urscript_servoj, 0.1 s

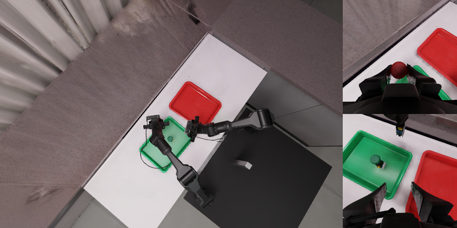R joints 47 104 -74 -20 37 39, 335 8 130, 48 22 -85, 38 -92 -2, 61. L joints -15 127 -113 -28 48 43, 532 82 140, 43 -43 -79, -70 -71 0, 36. Camera 347 167 1273, 11 -15 -98, -80 -60 0
servoj([0.8202, 1.8078, -1.2877, -0.3553, 0.6444, 0.6846]) # right
rq_move(98) # right
servoj([-0.2581, 2.2220, -1.9727, -0.4862, 0.8438, 0.7456]) # left
rq_move(163) # left

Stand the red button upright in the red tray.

servoj([0.7719, 1.7224, -1.1450, -0.4012, 0.6132, 0.7337]) # right
servoj([-0.3481, 2.1783, -1.8873, -0.4401, 0.7618, 0.6637]) # left
rq_move(255) # left
